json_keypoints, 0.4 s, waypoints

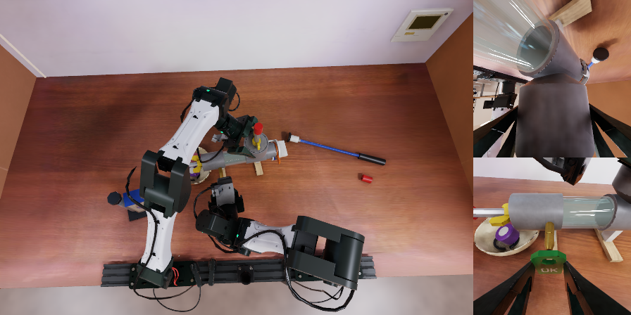R 253 59 68, 87 12 -47, 15 -99 1, 36. L 359 -49 143, -31 -70 -64, 92 -40 1, 74. Camera 37 15 903, 35 0 -94, -4 -100 -1
{"right": {"points": [148.3, 43.7, 124.8, 248.8, 86.0, 67.6, 257.0, 31.1, 68.3]}, "left": {"points": [395.6, 35.0, 220.4, 402.0, -68.3, 143.6, 316.0, -30.4, 143.1]}}

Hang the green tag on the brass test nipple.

{"right": {"points": [159.0, 45.1, 124.6, 260.5, 82.2, 67.8, 267.0, 37.9, 68.2]}, "left": {"points": [394.7, 39.1, 200.2, 395.2, -54.4, 114.3, 319.3, -21.1, 117.6]}}
